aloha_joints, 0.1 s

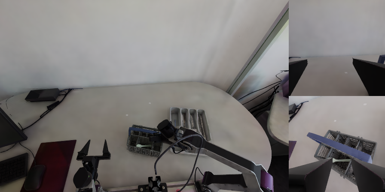R joints 53 73 67 -46 8 45, 231 -46 242, 48 37 -80, 17 -93 -33, 35. L joints 4 0 2 -1 8 0, 236 284 224, 100 -6 3, -6 -100 -2, 87. Camera -56 38 906, 66 -4 -75, -8 -100 -2
[0.072, 0.008, 0.035, -0.012, 0.143, 0.001, 1.00, 0.931, 1.282, 1.161, -0.803, 0.138, 0.790, 0.41]

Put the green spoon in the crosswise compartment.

[0.072, 0.008, 0.035, -0.012, 0.143, 0.001, 1.00, 1.072, 1.373, 1.149, -0.705, 0.285, 0.750, 0.42]
